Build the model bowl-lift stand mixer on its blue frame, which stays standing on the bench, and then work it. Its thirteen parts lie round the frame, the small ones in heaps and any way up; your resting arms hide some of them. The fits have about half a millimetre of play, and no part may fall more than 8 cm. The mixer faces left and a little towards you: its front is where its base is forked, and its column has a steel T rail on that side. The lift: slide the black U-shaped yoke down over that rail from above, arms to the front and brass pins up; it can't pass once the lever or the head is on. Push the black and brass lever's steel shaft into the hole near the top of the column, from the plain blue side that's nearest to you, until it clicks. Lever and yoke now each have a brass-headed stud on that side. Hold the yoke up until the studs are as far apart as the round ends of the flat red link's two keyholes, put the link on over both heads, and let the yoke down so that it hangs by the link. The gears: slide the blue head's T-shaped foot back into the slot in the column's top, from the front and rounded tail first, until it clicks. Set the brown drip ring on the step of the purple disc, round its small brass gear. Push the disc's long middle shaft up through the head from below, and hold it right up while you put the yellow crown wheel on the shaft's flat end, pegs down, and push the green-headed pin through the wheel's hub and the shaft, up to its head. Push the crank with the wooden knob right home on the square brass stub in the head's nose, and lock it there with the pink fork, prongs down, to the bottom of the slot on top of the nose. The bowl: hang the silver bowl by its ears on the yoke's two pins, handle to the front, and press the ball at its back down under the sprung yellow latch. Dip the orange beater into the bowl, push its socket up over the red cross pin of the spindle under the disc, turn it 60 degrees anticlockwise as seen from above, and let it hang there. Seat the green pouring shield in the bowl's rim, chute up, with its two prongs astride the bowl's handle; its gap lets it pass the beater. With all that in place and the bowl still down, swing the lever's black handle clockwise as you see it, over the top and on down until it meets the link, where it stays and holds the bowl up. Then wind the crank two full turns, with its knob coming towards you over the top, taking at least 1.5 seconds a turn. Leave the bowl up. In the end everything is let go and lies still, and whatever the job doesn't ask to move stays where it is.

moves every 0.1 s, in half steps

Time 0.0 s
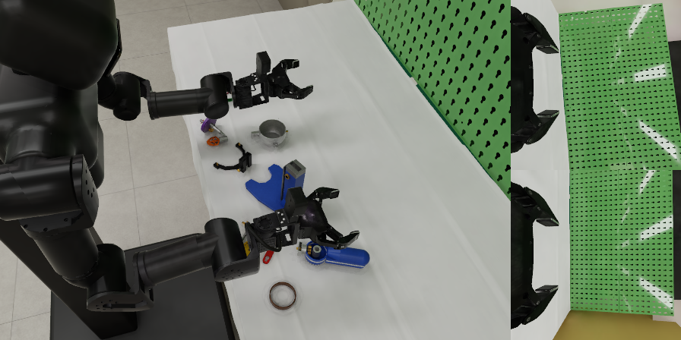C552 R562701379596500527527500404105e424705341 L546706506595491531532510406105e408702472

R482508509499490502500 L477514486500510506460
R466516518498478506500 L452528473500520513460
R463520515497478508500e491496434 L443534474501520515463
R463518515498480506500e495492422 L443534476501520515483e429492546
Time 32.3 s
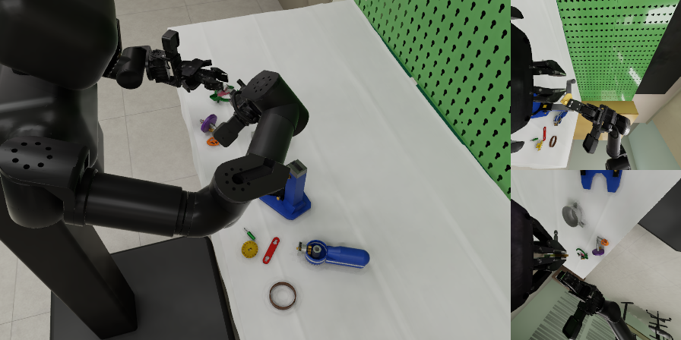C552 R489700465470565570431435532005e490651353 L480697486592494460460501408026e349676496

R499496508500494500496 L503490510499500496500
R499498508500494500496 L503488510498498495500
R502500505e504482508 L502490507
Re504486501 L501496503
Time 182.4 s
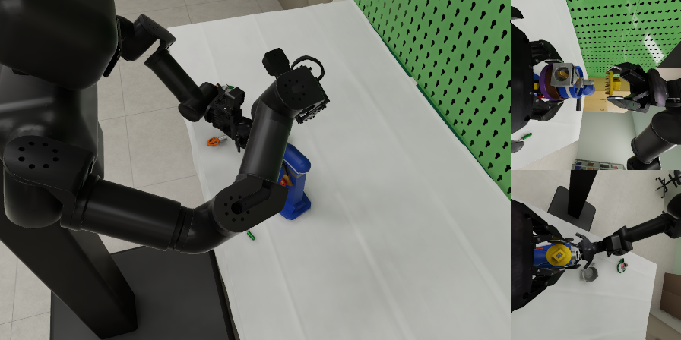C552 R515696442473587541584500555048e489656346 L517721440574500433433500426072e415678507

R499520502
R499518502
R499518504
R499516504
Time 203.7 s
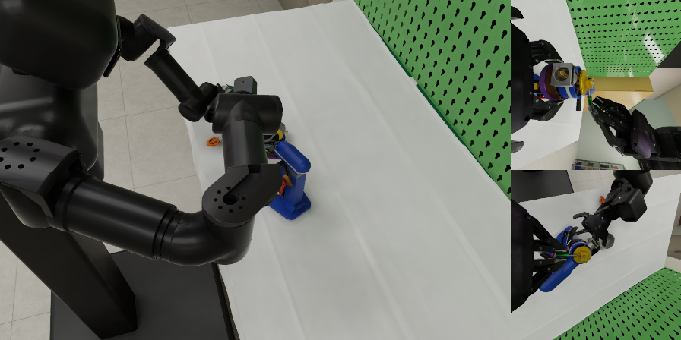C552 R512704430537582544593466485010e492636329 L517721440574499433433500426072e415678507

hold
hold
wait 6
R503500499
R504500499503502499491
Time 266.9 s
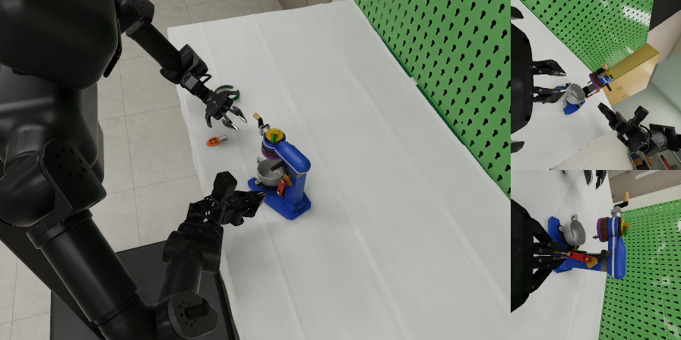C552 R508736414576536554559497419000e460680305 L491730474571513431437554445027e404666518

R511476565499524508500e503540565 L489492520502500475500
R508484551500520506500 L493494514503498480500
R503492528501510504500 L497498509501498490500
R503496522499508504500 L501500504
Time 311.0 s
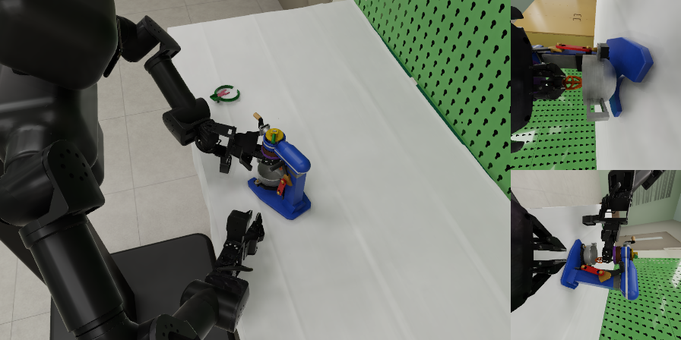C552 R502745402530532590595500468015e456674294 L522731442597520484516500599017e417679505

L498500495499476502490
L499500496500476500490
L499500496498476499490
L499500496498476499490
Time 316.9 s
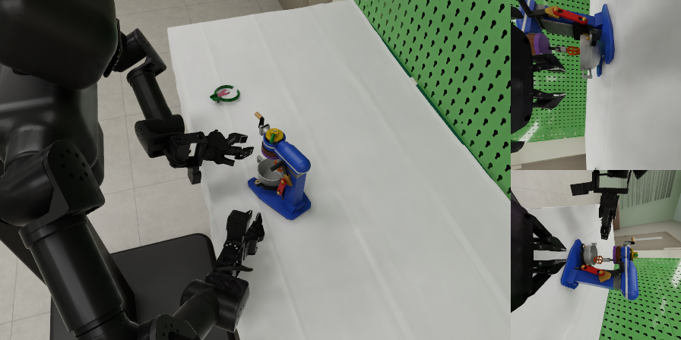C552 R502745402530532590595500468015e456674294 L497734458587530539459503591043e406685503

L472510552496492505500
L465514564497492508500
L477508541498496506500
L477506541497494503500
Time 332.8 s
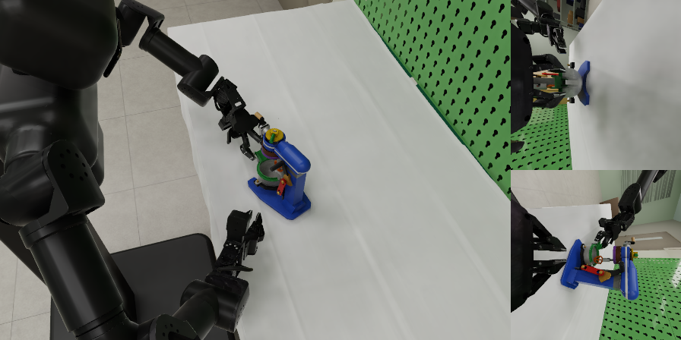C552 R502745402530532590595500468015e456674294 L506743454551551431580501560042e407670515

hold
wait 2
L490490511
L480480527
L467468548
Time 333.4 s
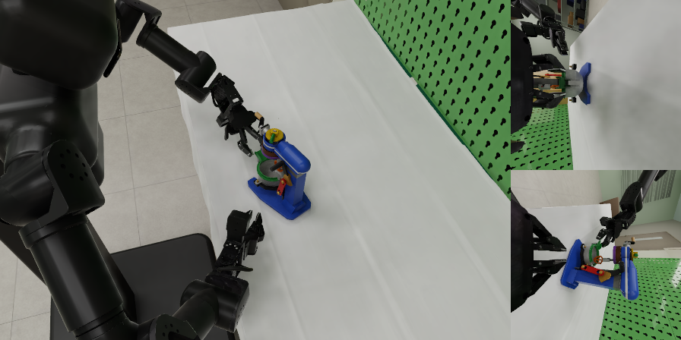C552 R502745402530532590595500468015e456674294 L503740457551550430580502559042e405668517

L459458558
L474474540
L493492514
hold
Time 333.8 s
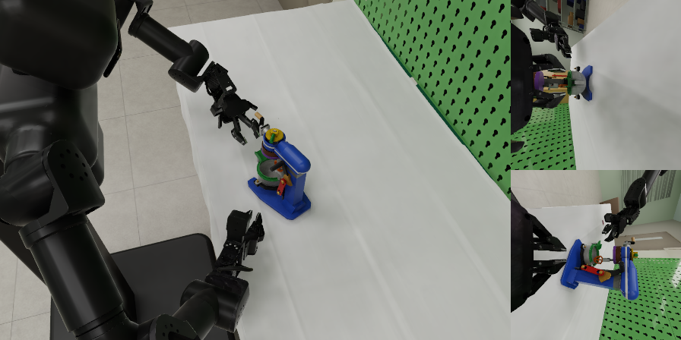C552 R502745402530532590595500468015e456674294 L499736463551551431580501560042e399662521

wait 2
L497456508
L496412518
L507390522
L513392513
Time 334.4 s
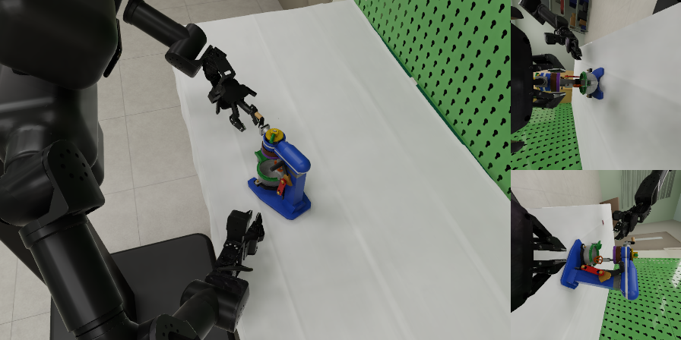C552 R502745402530532590595500468015e456674294 L499721465550551430580503560042e396655524

L519404500
L526414492
L531444479
L533468471
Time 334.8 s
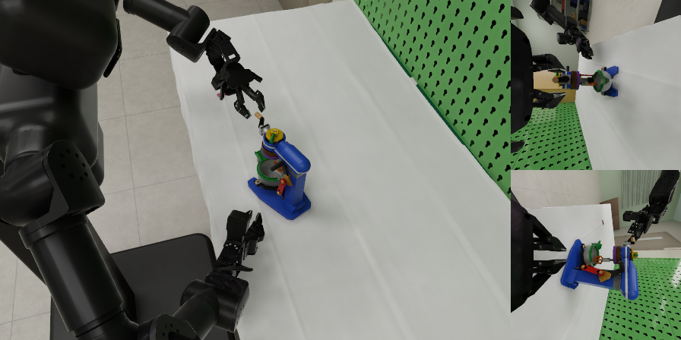C552 R502745402530532590595500468015e456674294 L503708463551551430580502560042e397651525

L530486474
L530492485
L528502503
L525504513
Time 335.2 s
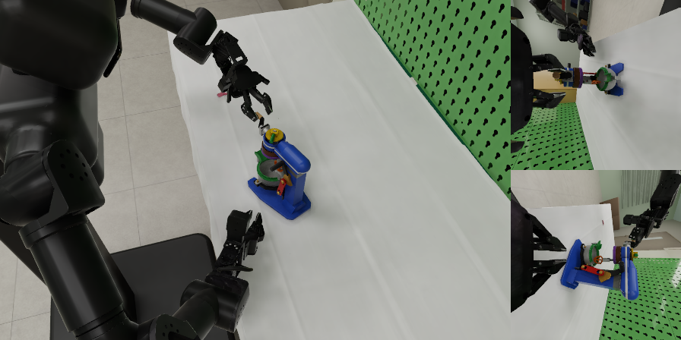C552 R502745402530532590595500468015e456674294 L508707460550551430580502559042e402653524

L520510515
L519514513
L506512513
L495510515
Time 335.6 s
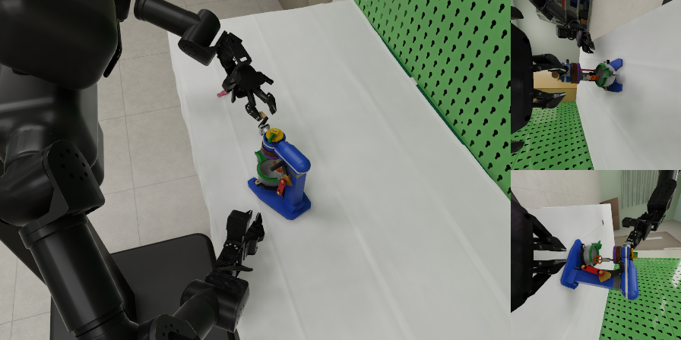C552 R502745402530532590595500468015e456674294 L511709462551550430580501559042e404655523

L486508523
L485508525
L487506521
L490504518
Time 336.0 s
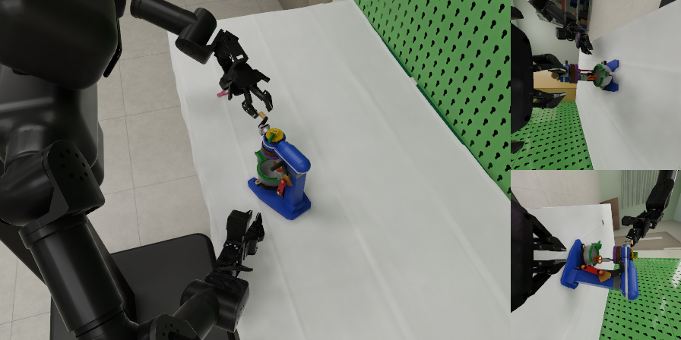C552 R502745402530532590595500468015e456674294 L508710466551550430580501559042e401653524

L490502516
L488502515
L488502515
L490502511
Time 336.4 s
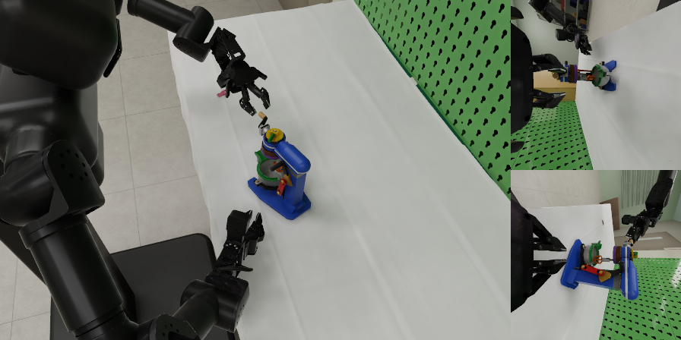C552 R502745402530532590595500468015e456674294 L506710469551550430580501560042e399652525

L494502506
L497502501
hold
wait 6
L501492484
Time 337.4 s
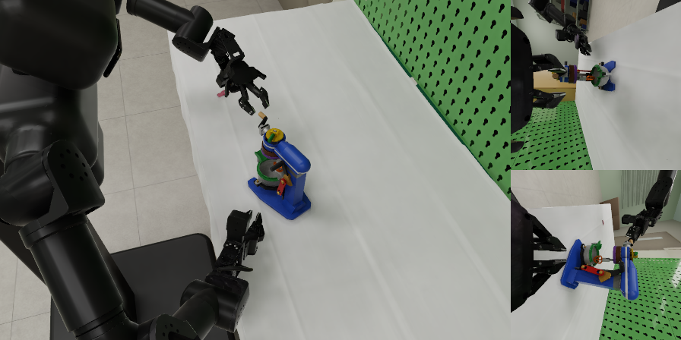C552 R502745402530532590595500468015e456674294 L505710469551551430580502560042e398652525

L500484468
L513482462
L524488466
L526494479
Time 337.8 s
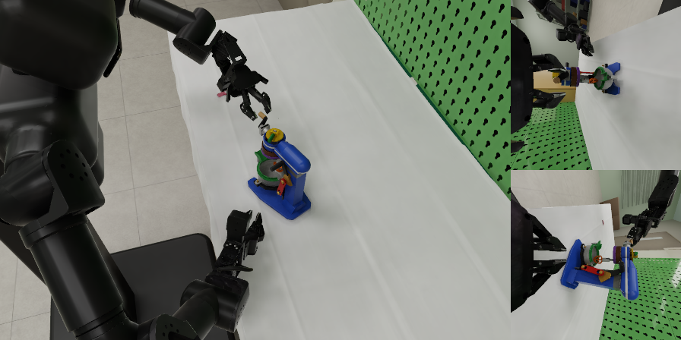C552 R502745402530532590595500468015e456674294 L507709462550551430580502560042e401653524

L523500493
L521506507
L518508510
L516508510
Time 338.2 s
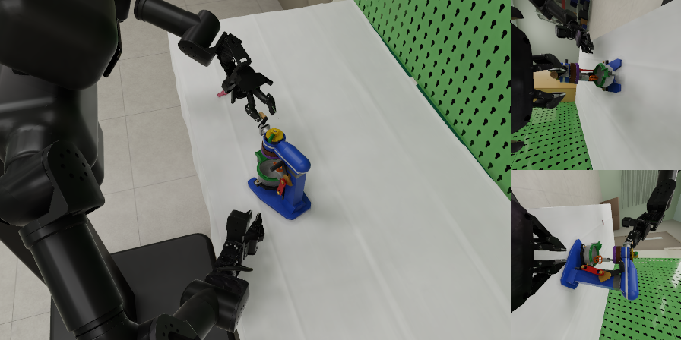C552 R502745402530532590595500468015e456674294 L511710462551551430580502560042e404655523

L514510509
L508506507
L505502504
L503500503
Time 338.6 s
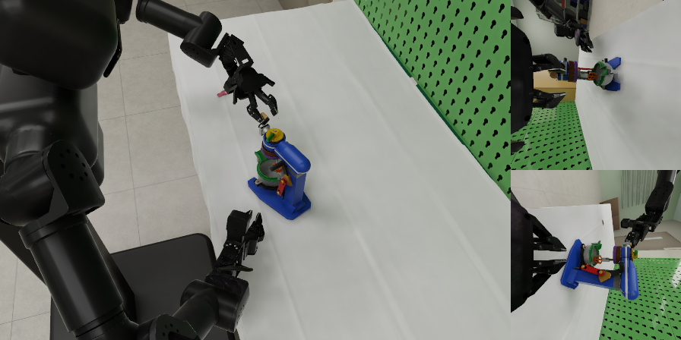C552 R502745402530532590595500468015e456674294 L512711463551550430580502559042e404656523

L503500503
L493500508
L485500514
L481502519
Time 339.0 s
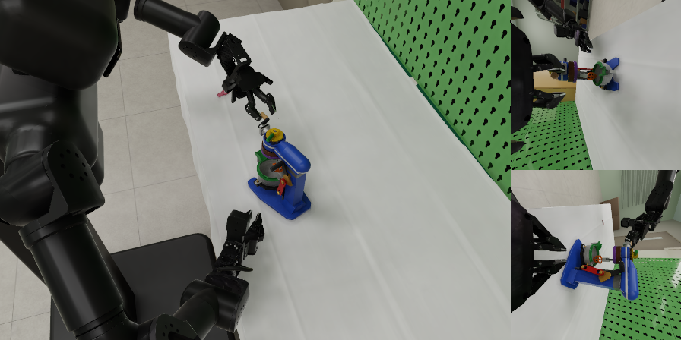C552 R502745402530532590595500468015e456674294 L510711465551550430580501560042e403655523

L482502517
L485502514
L487500513
L490500511
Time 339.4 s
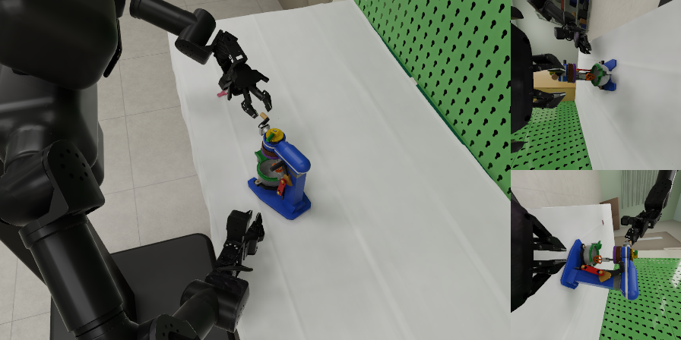C552 R502745402530532590595500468015e456674294 L507711468551550430580501560042e400653524

L490500511
L490500511
L490502509
L494502504
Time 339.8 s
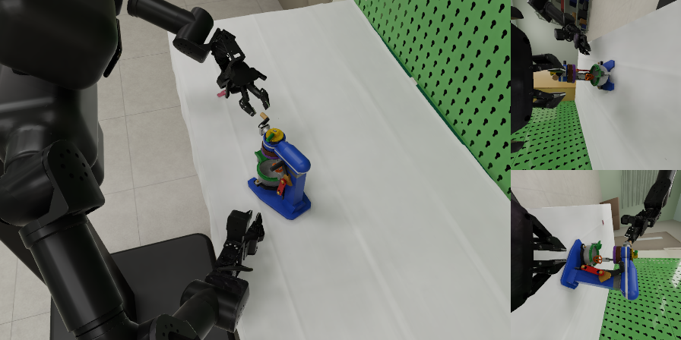C552 R502745402530532590595500468015e456674294 L506711470551551430580501560042e398652525

hold
hold
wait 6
L488510521502488507488
L477522543503474516488
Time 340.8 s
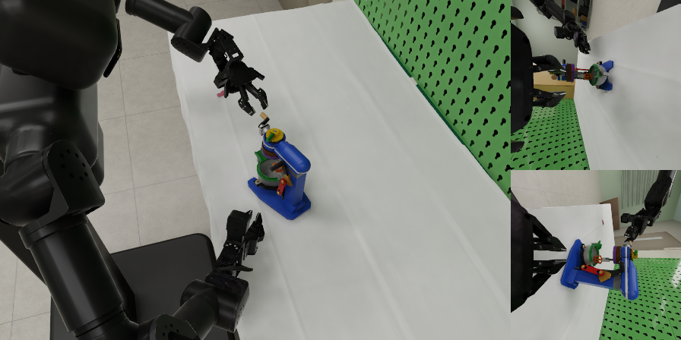C552 R502745402530532590595500468015e456674294 L504713472554553434576504565036e397651525

L470530555504468520492
L469530555504470520500
L469528555504470520500
L470528555504468520500
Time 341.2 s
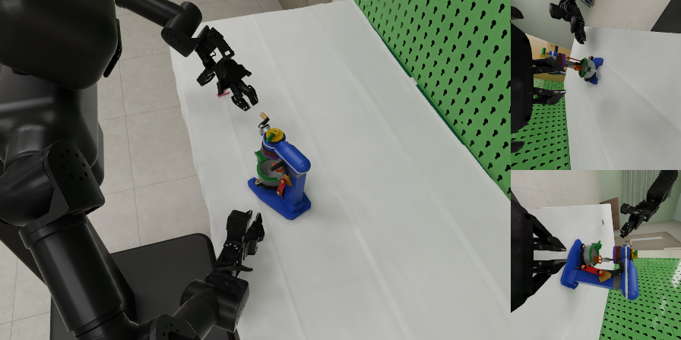C552 R502745402530532590595500468015e456674294 L498719483559562448558513581032e391646526

L470528555504468520500
L470528555504470518500
L470526555504470518500
L469528555504470520500
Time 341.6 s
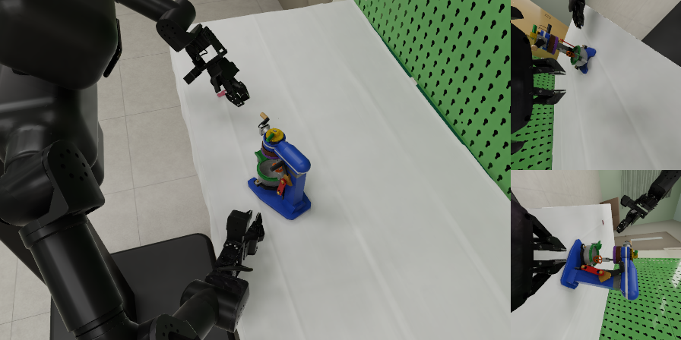C552 R502745402530532590595500468015e456674294 L492725494559572463535518592032e387642527

L470528555504470520500
L472526558504468518500
L474526559504468518500
L472528558504468520500
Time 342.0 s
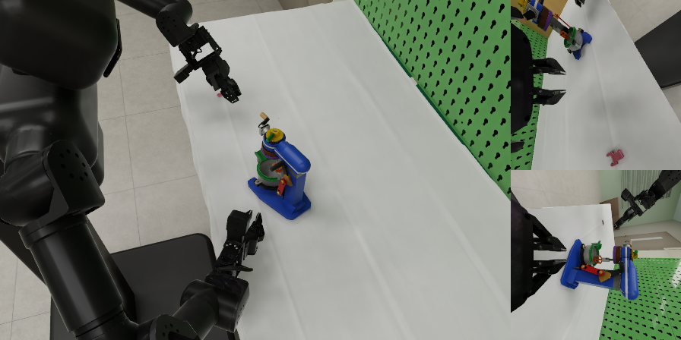C552 R502745402530532590595500468015e456674294 L487730504556579476514520597032e385641527

L472528558504468520500
L471526560504468518500
L471526560504468518500
L469528559504470520500
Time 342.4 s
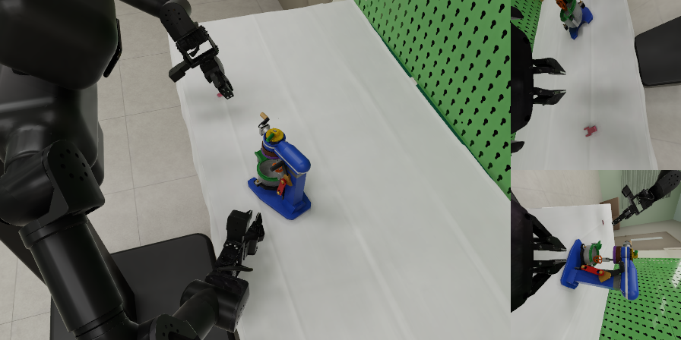C552 R502745402530532590595500468015e456674294 L479736517546588491485518597032e385641527

L472528558504470520500
L474526557504468520500
L475526555504468518500
L477524555504468518500
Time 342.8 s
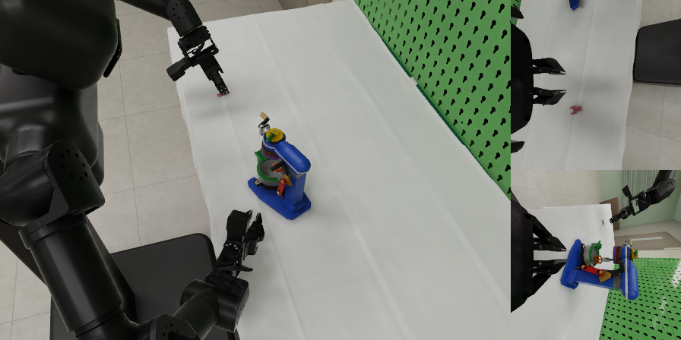C552 R502745402530532590595500468015e456674294 L473742528533594503460511591032e387643527

L474524550502472518500
L481520542502476513500
L486516535502480511500
L493510521502490507500
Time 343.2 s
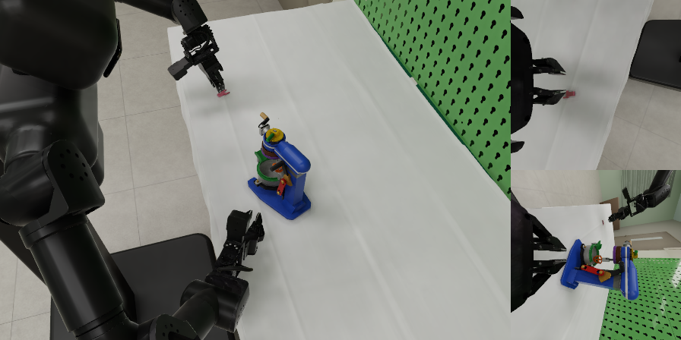C552 R502745402530532590595500468015e456674294 L469746535523597508446506584032e390646526

L494508517501492504500
L492508518500490506500
L492508518502490507500
L495506515502492505500
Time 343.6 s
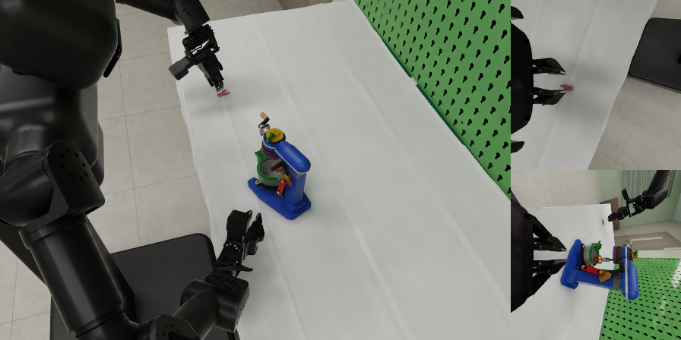C552 R502745402530532590595500468015e456674294 L467748539518598510440503580032e391647526

L497504514501494504500
L497504514501492504500
L497504514501492503500
L498504512501494503500
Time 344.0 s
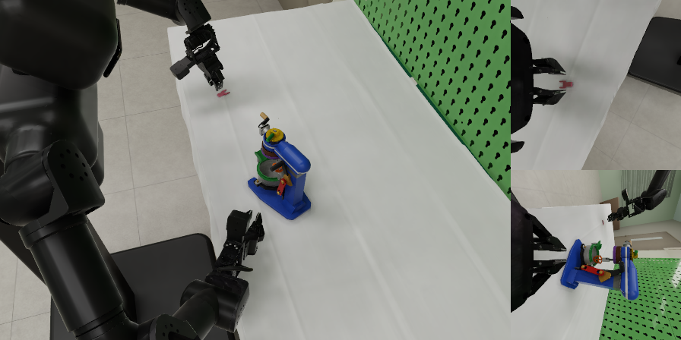C552 R502745402530532590595500468015e456674294 L466748541516598511437502577032e392648526

L497502508
hold
hold
hold
L504526506
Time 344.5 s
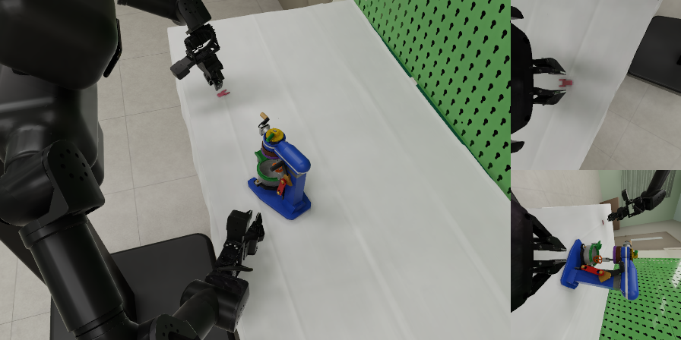C552 R502745402530532590595500468015e456674294 L466749542514598511436501577032e393649526

L510552508502498501500
L508558503
L506550502
L503536503
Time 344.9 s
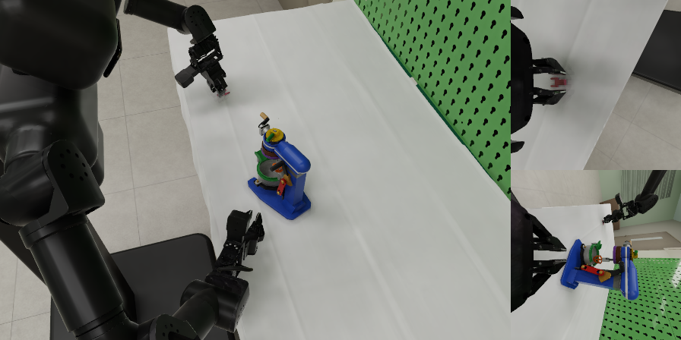C552 R502745402530532590595500468015e456674294 L467759543514598512435500576032e397654524

L502528501
L500516500498500499474
L500508500498500499474
L499504496500500500483
